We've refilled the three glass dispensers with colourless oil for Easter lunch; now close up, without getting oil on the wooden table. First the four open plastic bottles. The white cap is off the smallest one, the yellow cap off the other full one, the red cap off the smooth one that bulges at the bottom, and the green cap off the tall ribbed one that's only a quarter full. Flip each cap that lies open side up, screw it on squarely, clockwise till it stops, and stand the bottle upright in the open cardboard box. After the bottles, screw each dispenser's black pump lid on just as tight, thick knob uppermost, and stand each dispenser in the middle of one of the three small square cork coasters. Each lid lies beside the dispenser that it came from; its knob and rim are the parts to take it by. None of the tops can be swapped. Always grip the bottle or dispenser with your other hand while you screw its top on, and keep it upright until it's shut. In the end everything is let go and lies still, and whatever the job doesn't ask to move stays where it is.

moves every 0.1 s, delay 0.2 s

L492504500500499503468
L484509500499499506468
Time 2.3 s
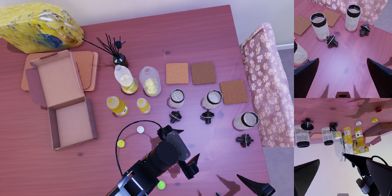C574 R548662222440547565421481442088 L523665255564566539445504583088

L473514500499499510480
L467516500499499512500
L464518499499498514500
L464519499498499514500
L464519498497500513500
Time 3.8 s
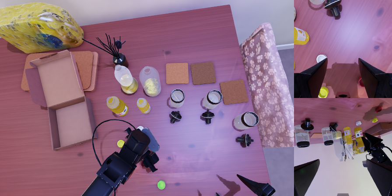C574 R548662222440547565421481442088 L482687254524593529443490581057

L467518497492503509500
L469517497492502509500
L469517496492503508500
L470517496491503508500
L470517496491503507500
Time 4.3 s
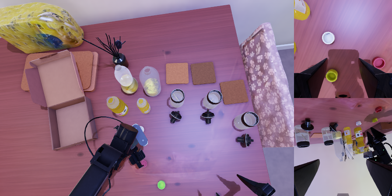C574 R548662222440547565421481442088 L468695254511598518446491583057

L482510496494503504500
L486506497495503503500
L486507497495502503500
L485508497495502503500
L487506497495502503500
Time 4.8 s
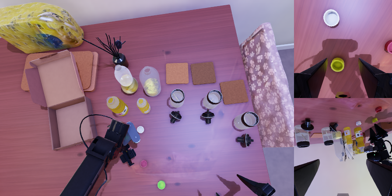C574 R548662222440547565421481442088 L458700253504600508447495585057

L490505496496502502500
L492504497496502502500
L495503497497501501500
L495503497497501501500
L494502497497501501500
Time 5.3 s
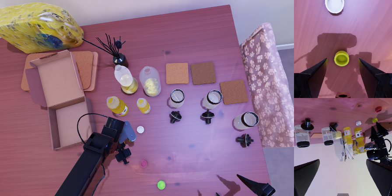C574 R548662222440547565421481442088 L453702253501600504448497586057

L493503497497502501500
L495503497497502501500
L497502498
L499500497
L500499498
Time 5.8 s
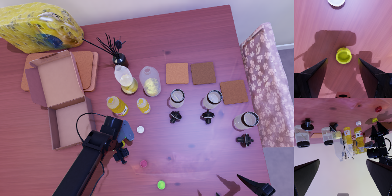C574 R548662222440547565421481442088 L451704253499600501449499586057

L500499497
L500499498
L500499497
L500499498
hold
hold
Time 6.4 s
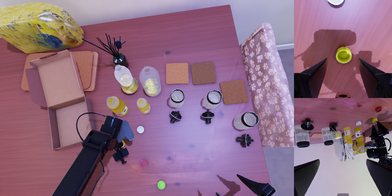C574 R548662222440547565421481442088 L451704253499600500450499587057

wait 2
L501503500
L501507500
L501510500
L501511500
L501510500
L501510500
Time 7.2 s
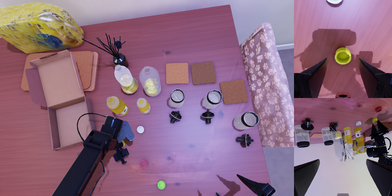C574 R548662222440547565421481442088 L451706252499600500450500587057

L501510499
L501510499
L502507500
L501504500
L501502500
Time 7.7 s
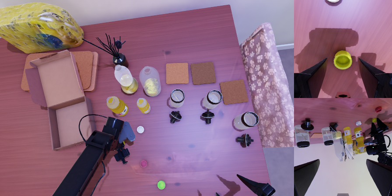C574 R548662222440547565421481442088 L451710252499600500450500587057

hold
hold
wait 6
L500500500500499500460
L500500500500500500460
L500500500500500500460
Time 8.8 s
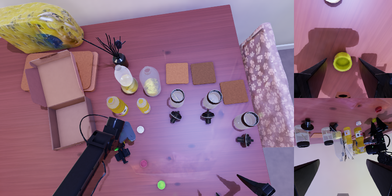C574 R548662222440547565421481442088 L451710252499600500450500587050

L500500500500500500470
L500500500500500500470
L500500500500500500470
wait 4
R498500501502498500464 L500498500
R496501502505496499464 L500496500
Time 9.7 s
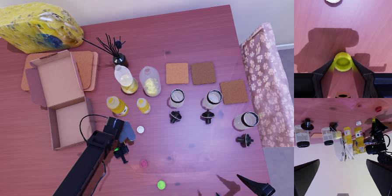C574 R548662222440547565421481442088 L451710252499600500450500586032

R491501503511492499477 L500492500
R488501505515489499495 L500488500
R485499506518487498500 L504485499503498496490
R484498506520486498500 L507485498505496493490
R484498506521486498500 L513485497508493489490
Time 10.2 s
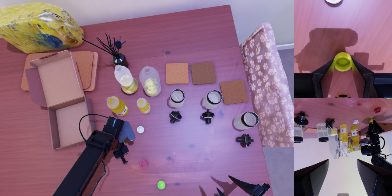C574 R545664224435540564427489433053 L451708252500600500449500586032

R484499505520486498500 L516486498510490486490
R486498505519487498500 L519486498510490483490
R488497505517488499500 L520486499510490482490
R488497504516489499500 L521486499510491482490
R488498503516489499500 L521485500510491481490
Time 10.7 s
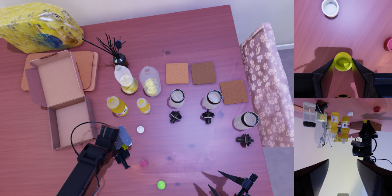C574 R539665226423525559442512419053 L457702249518598513440501580032

R488499503516489498500 L521484500509492480490
R488499503516489498500 L521483500509493480490
R489499504516490499500 L522482499508494480490
R489500503515490499500 L522482499508495479490
R489499503515489499500 L522481499507497478490
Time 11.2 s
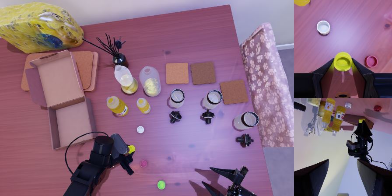C574 R533666228414514549457531415053 L466697247543586528432510573032

R489499503516489499500 L522480499506498478490
R489500503516489499500 L523479499506499478490
R490500502516490499500 L523479498506500478490
R490501502515490498500 L523478498505502478490
R489501502515490498500 L523477498505503478490
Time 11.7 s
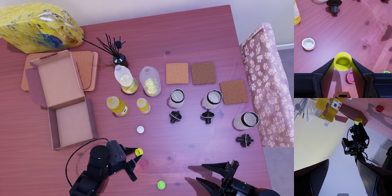C574 R528667230407506537471550419053 L476691244567566535435527571032

R489501503515489499500 L523477497504504478490
R489500503515489499500 L524477496504506478490
R489500503515489499500 L524477496503508479490
R489501503515490498500 L524476495503509480490
R489503502514490498500 L524476494503510481490
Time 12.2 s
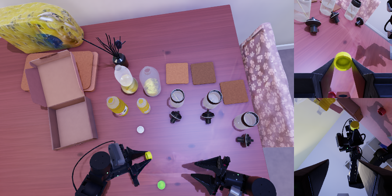C574 R523668232402501520486570430053 L488683241588536530455546577032

R490504502514490498500 L523476493503512482490
R489505502512490499500 L523475493503514483490
R489504502511491499500 L524475493503515484490
R487503501508493499500 L523476493503514487490
R487503501505496499500 L520480494503511490490
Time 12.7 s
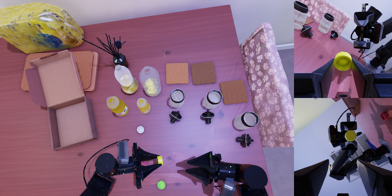C574 R518669234400499505497583445053 L500675238599511511485554583031

R490504500 L512486497502507493490
R490505501 L509491499502503496490
R489504502 L508493500502501498490
R489504503 L508495501
R491504503 L507497503
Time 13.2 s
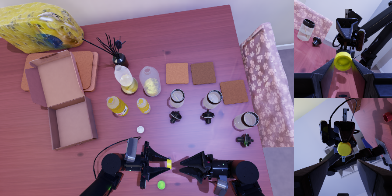C574 R513669234400499501499587450053 L506670235600501498501553585031

R492504502 L506498503
R492504502 L506498504
R494504502 L504498504
R495505502 L504498504
R495504502 L503498504
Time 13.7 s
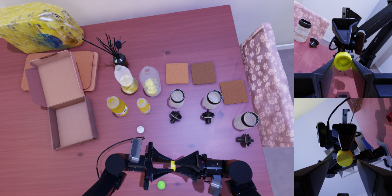C574 R509669234400499501499587451053 L509670234600501497502553585031

R497504502 L502498503
R499504502 L501498503
R499505502 L501498504
R499505502 L500498504
R500505501 L500498504
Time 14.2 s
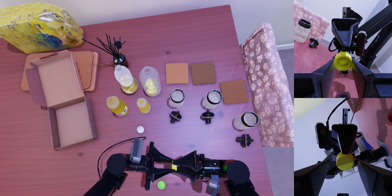C574 R507669234400499501499587450053 L510670235600501497502553585031

R500503501 L500498502
R500502500 L500498502
hold
hold
hold
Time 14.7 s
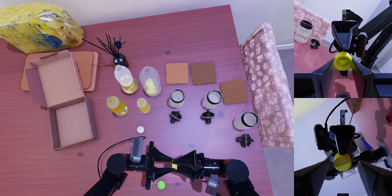C574 R507670234400500501499586449053 L510670235600501498501553585031

hold
R501500501
R501500501500499501500
R502500502
R502498501
R501497501
R501498500
R501498500
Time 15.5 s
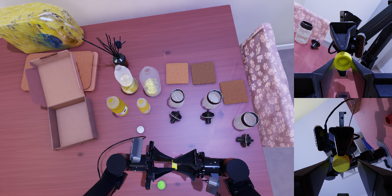C574 R508670235400500501499586449053 L510669236600501499501552585031

hold
hold
R500499500500499501460
R500499500500500501460
R500499500500500501461
R500500499500500500470
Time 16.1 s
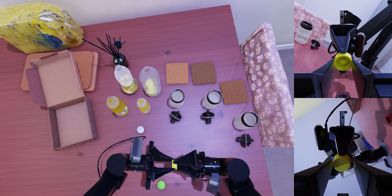C574 R508670235400499501499586449031 L510669235600501498501552585031

R500500499500500500470
R500500499500500500470
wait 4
L500500500500500499540
L500500500500500499540
L500501500499500500540
L500503499498501501529
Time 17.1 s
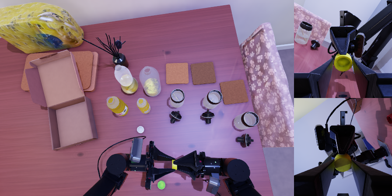C574 R508670235400499501498586449031 L510668236600500499501551586056

L500503499498501501514
L500502499499501500506
hold
hold
hold
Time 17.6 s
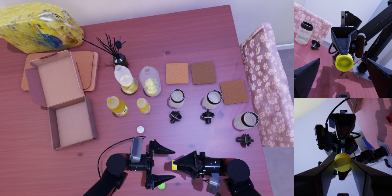C574 R508670235400499501498586449031 L510669236600500499501552585085

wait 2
L498500499
L496500500
R502500501 L491500500
R503500501 L487499499
R507500500 L485499501501497501500
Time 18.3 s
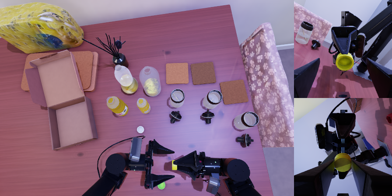C574 R508670235400499501499586449031 L508670236600500499501553585085

R510500500 L485500504502495501500
R512500500497502499490 L484502509503492502500
R513499501494504498490 L482503512504489503500
R512498502489507496490 L481502514505487504500
R511498503485510494490 L480503516505485504500
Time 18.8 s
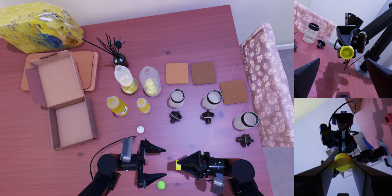C574 R512669235400500503498585447031 L501670238600502507493550586085

R511499505483512492490 L480504517506484505500
R512501506482513490490 L480504517506484505500
R512501506484512489490 L480504517506485505500
R512501505485512489490 L480504517505485504500
R512501505485512488490 L480503517505485504500
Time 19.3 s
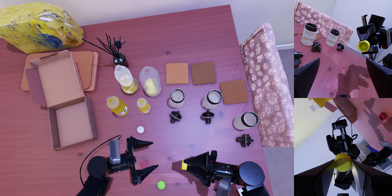C574 R517667236402512517497572431031 L492670245596507529471543586085

R512500505485512487490 L479503517505485504500
R513500504486511486490 L479503517506484505500
R513501503486510486490 L479503517506484505500
R512500502487509485490 L479502517506484505500
R512500502488509484490 L478502517505485504500
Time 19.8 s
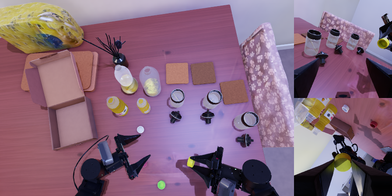C574 R522665238411536528496556417031 L482672253586509551449534579085

R513499502488508484490 L478502516506485504500
R513501502488508483490 L478501516506485504500
R513500502488507483490 L478501517506484505500
R513500502489507483490 L478501517506484505500
R513500502489506482490 L478502517506484505500
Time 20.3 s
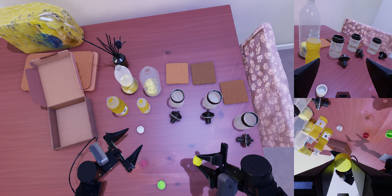C574 R528663239429564530496538408031 L471673261569510572428524565085

R513499501489505482490 L478501516506485504500
R513499501489505481490 L477501516506485504500
R513499500490505481490 L477500516506484505500
R514499500490504481490 L477500516506484505500
R514499500490503481490 L477500516506484505500
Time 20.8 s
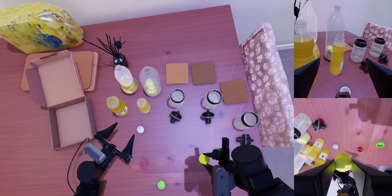C574 R533662241451584524497526403031 L462674267551508585415515550085

R513499500491502482490 L479500515506485504500
R511499499492501484490 L482498513506487503500
R509499500493501487490 L485498510505490503500
R506501500496501492490 L491497505503494502500
R505501499496500493490 L492498504502495502500
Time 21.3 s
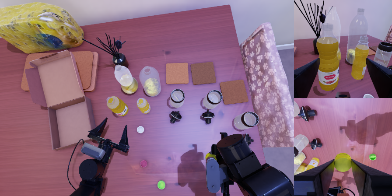C574 R538660241477596514499514401031 L453675274531504595405506531085

R504499500496500493490 L493499505502495502500
R505499501496500492490 L492500506502494502500
R505500500496500493490 L492500505502494502500
R504500500497500494490 L494499503502496501500
R504500500497500494490 L494499503502496501500
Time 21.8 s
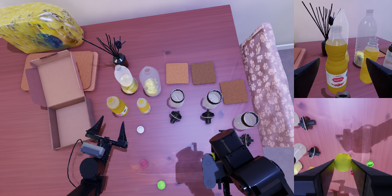C574 R540659242489599508500508400031 L449675276523502597403503523085

R504500500497500494490 L494499504502496501500
R502501500497500496490 L495499503501497501500
L497500501
hold
hold
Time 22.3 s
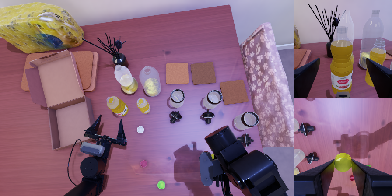C574 R542659242497600505500505400031 L447675277519500598402502519085

hold
hold
hold
hold
hold
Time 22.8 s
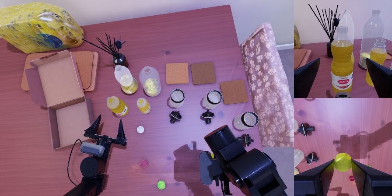C574 R542659242497600504500504400031 L447675277519500598402501519085

L501500504
L502500510
L504500521
L505501525
L504502521
L504502517
L504502516
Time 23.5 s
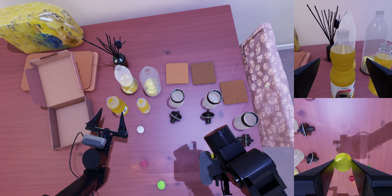C574 R542659242497600504500504400031 L448674285518499598402501518085

L503502514
L503503511
L503502509
L502501508
L502502508
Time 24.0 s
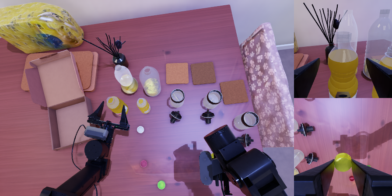C574 R542659242497600504500504400031 L449675292518500598402501518085

L503502508
L502502508
L502501505
L501502502
L501502501
